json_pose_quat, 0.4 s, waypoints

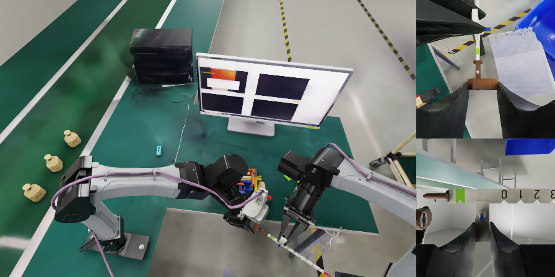R 56 -89 215, -62 30 -72, -42 -91 -1, 16. L 78 -13 210, -35 -81 -46, -90 43 -7, 33. Camera -141 80 869, 60 11 -79, 18 -98 0
{"right": {"position": [0.056, -0.089, 0.215], "rotation": [0.085, -0.907, 0.198, 0.362], "gripper": 0.016}, "left": {"position": [0.078, -0.013, 0.210], "rotation": [0.422, 0.440, -0.733, 0.302], "gripper": 0.033}}

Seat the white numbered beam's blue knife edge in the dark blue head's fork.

{"right": {"position": [0.055, -0.088, 0.217], "rotation": [0.085, -0.905, 0.198, 0.366], "gripper": 0.000}, "left": {"position": [0.079, -0.012, 0.192], "rotation": [0.418, 0.458, -0.734, 0.279], "gripper": 0.000}}
